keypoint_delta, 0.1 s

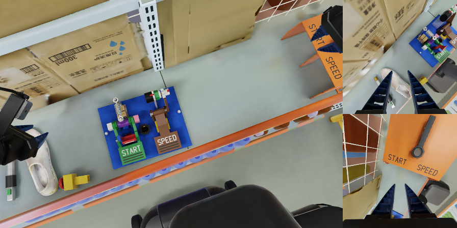R 388 675 318, -11 98 16, 63 19 -75, 26. L -337 679 83, 18 91 38, 90 0 -43, 40. Camera 846, 0 98 19, 100 0 0

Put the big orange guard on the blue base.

R514492498501500506512500503 L500500500496500502504500498
